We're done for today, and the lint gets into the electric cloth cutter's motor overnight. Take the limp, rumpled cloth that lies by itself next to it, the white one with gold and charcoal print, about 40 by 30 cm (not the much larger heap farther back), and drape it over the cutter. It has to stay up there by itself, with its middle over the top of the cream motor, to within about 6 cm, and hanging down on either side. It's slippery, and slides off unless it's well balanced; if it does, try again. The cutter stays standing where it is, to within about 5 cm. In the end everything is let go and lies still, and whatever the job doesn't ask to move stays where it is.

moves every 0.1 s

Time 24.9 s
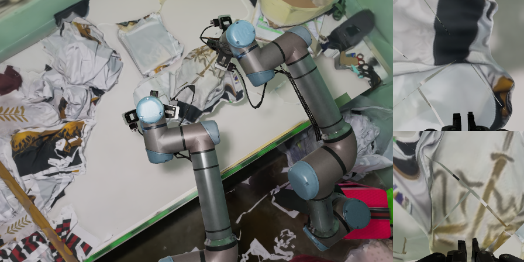C582 R521790368489597522408482534009 L458796315489597522485520403010

R500555506490500497491 L495550501492500493490
R500552506489499499491 L495548501493501492490
R501544506488499503491 L495544502496501488490
R500538505488498507491 L496540503499502485490
R500533504487498509491 L497537504502502483490
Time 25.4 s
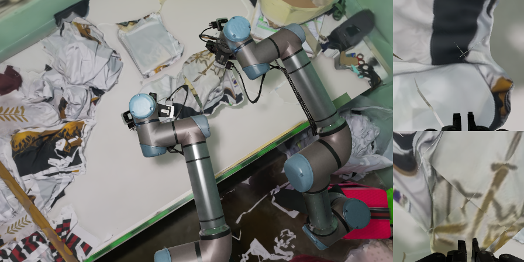C582 R521803370489599512407486535009 L457809315497599516485515402010

R500530504487498511491 L498535505504502481490
R499528504487498512491 L499534505504502480490
R499527503486498513491 L501534505504502480490
R498527503486498514491 L503533505504502479490
R498527502486498514491 L505533505505502479490
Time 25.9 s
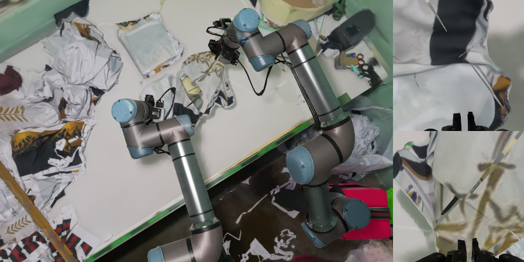C582 R521812371476597497409478535009 L457820317519596519487522403010

R498527501486499514491 L507533505505502479490
R498527500486499514491 L508533505505502479490
R497526499485499514491 L511532505505501478490
R496525498485499515491 L513531505505501477490
R495524497486499516491 L515529506506501477490
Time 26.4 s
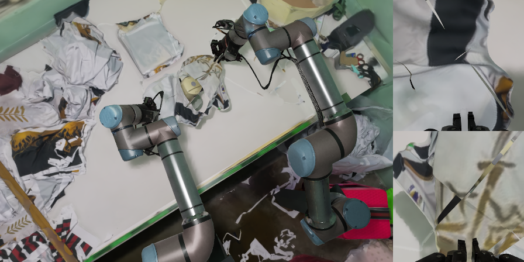C582 R520820371462591483412470538009 L460830318540588524491529405010

R495522496486500516491 L517527507507500477490
R495519496488500515491 L516523507508500480490
R495516497490500514491 L516520508508500482490
R496512498493500511491 L512515506506500486490
R497509498495500509491 L510512505505500490490
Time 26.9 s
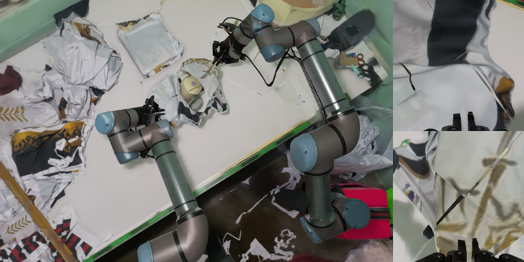C582 R519825370449582473417462541009 L464836320557577530498537407010

R498506499497500506491 L506508503503500493490
R499504499498500504491 L504505502502500496490
R499502499 L502503501
L501502501
hold
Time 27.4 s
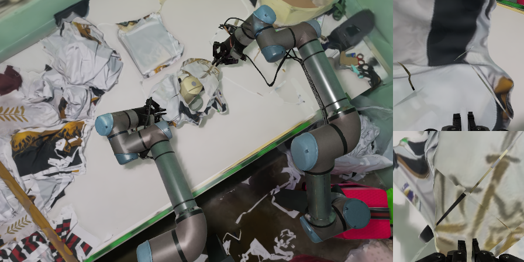C582 R518827370446579471419460542009 L465837321560573531500539408010

hold
hold
hold
hold
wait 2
R500500500500500499527
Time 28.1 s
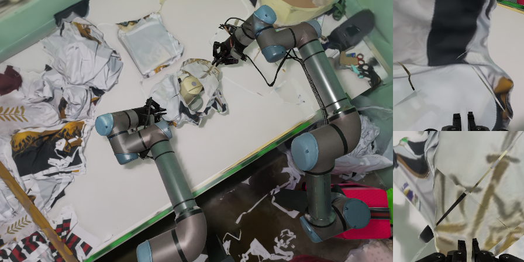C582 R518827370445579471419459542009 L466838321561573531500539408010

R500500500500500499527
R500500501500500499527
R499500500500500500527
R499501500500500500524
R499502500499500500509
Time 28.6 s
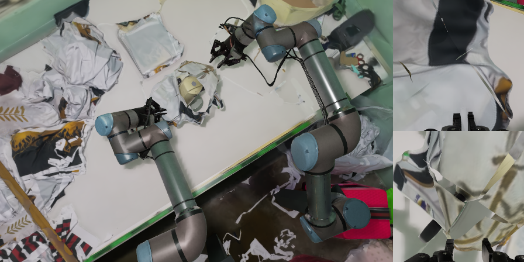C582 R518826370446579472419460542036 L466838321561573531500539408010

R500502500
hold
hold
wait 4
R503496502
R506492503
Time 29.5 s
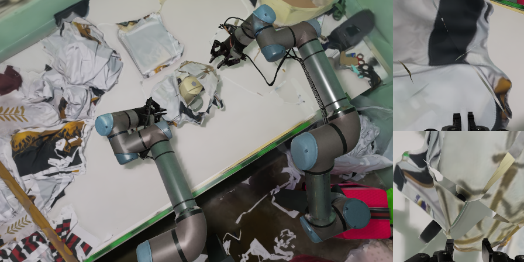C582 R518827370446579471419460543036 L466838321561573531500539408010

R512482507
R518472510
R524463513
R529457515
R527460514
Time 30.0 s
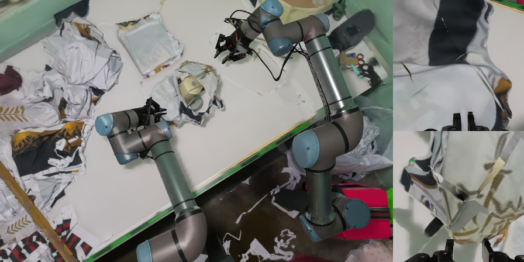C582 R524818373446579471419460543036 L466838321561573531500539408010

R525465513
R517476509
R511485506
R506492503
R503497501
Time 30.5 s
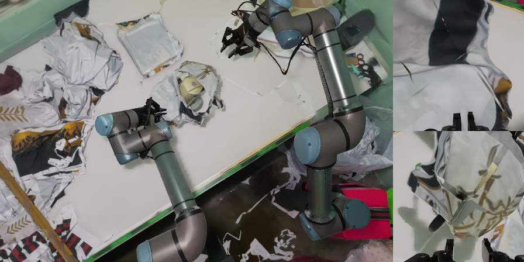C582 R529811375446579471419460543036 L466838321561573531500539408010

R502499501
hold
hold
hold
hold
hold
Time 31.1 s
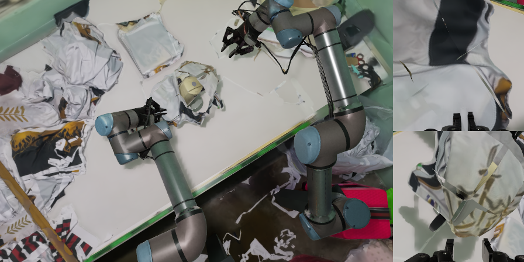C582 R529811376446579471419460543036 L466838321561573531500539408010

L500500500500500500526
L500500500500500500526
L500500500500500500526
L500500500500500500526
L500500499500500500518
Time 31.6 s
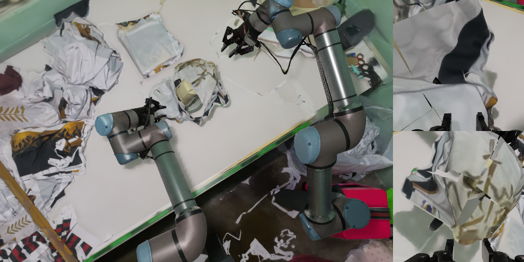C582 R529811376446579471419460543036 L466838321561573531500539408034

hold
hold
hold
hold
hold
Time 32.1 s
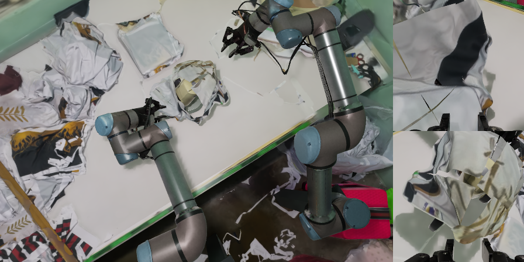C582 R529811376446579471419460543036 L466838321561573531500539408036

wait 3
L497497499
L494493498
L486483493
L479474490
L473466486
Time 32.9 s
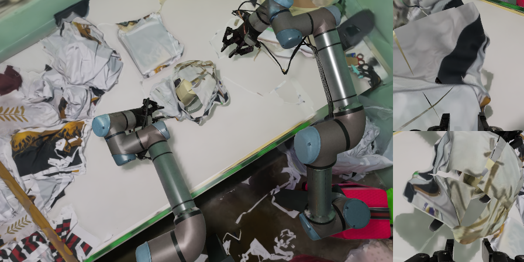C582 R529811376446579471419460543036 L464836320561573531500539408036

L468460484
L470463485
L474466486
L482476490
L489484494
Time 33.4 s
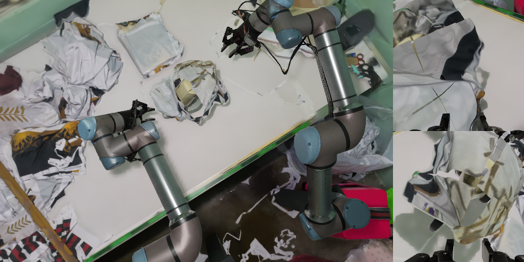C582 R529811376446579471419460543036 L455825315561573531500539408036

L494491496
L497495498
L498497499
L499498500
hold
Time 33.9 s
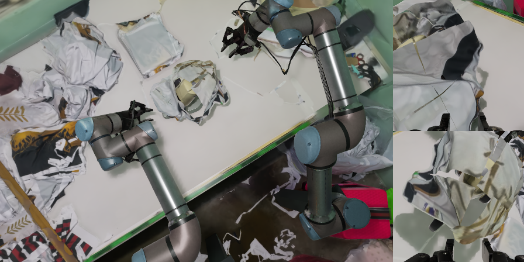C582 R529811376446579471419460543036 L453823315561573531500539408036

hold
hold
hold
hold
hold
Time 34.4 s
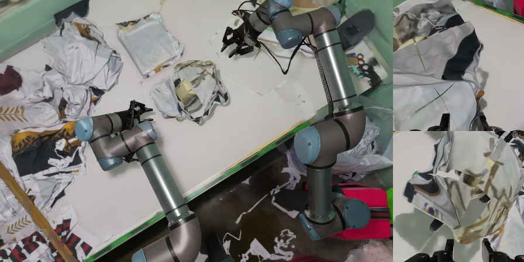C582 R529811376446579471419460543036 L453823315561573531500539408036

hold
hold
hold
hold
hold
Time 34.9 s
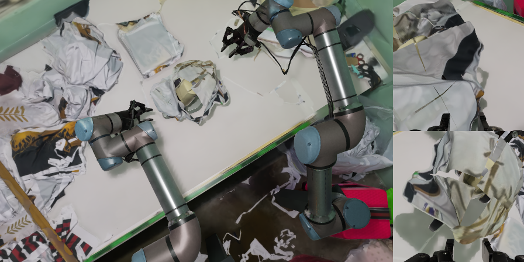C582 R529811376446579471419460543036 L453823315561573531500539408036

hold
hold
hold
hold
hold
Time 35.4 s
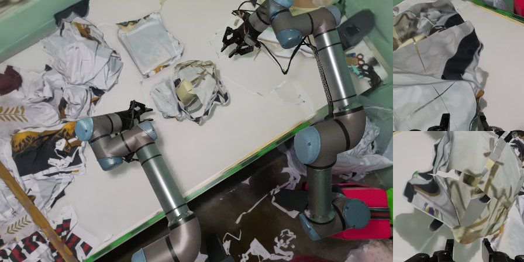C582 R529811376446579471419460543036 L453823315561573531500539408036

done
